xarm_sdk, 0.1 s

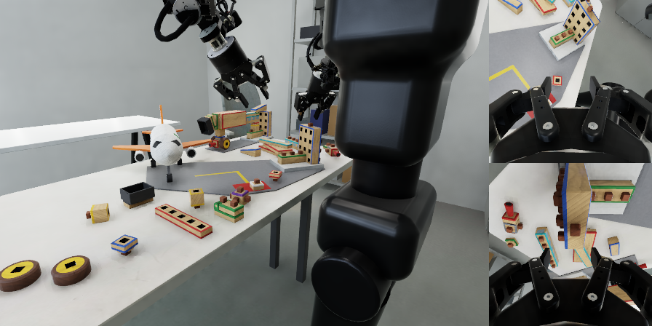R 316 -292 167, 41 -27 -87, 53 85 -1, 62. L 312 14 245, -10 -67 -74, -87 -29 39, 57. Camera -131 587 296, 62 -73 -29, -77 -64 0
right.set_servo_cartesian([315.9, -292.1, 167.0, -179.2, 29.2, 148.5])
right.set_gripper_position(599)
left.set_servo_cartesian([312.0, 13.5, 245.4, 152.1, -33.6, -55.1])
left.set_gripper_position(555)

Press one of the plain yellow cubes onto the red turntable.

right.set_servo_cartesian([315.9, -292.1, 167.0, -179.2, 29.3, 148.5])
right.set_gripper_position(613)
left.set_servo_cartesian([308.4, 5.6, 239.9, 143.3, -31.5, -44.4])
left.set_gripper_position(551)
